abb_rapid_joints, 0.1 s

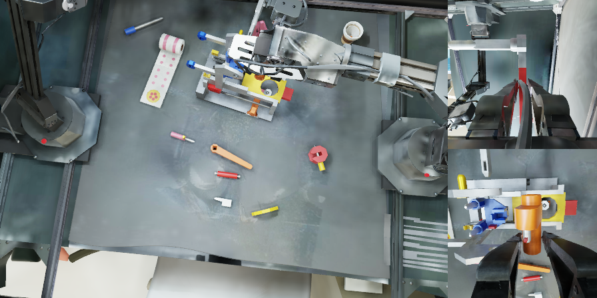R joints -10 14 -14 -14 85 95, 122 -36 204, 26 2 -97, -22 -97 -8, 22. L joints 55 29 -3 -100 66 117, 333 -19 236, -20 -98 -2, 98 -20 0, 9. Camera -196 22 919, 19 1 -98, 9 -100 1
T_ROB_R: MoveAbsJ [-10.2,14.1,-13.6,-14.3,85.2,95.3], vmax, fine, tool0;
T_ROB_R: g_MoveTo 22.1;
T_ROB_L: MoveAbsJ [54.6,29.2,-3.0,-100.1,66.4,117.4], vmax, fine, tool0;
T_ROB_L: g_MoveTo 9.2;

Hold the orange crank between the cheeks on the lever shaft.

T_ROB_R: MoveAbsJ [-10.2,15.3,-14.4,-14.1,85.2,95.3], vmax, fine, tool0;
T_ROB_R: g_MoveTo 0.0;
T_ROB_L: MoveAbsJ [54.5,26.6,-2.8,-101.5,67.5,117.8], vmax, fine, tool0;
T_ROB_L: g_MoveTo 0.0;
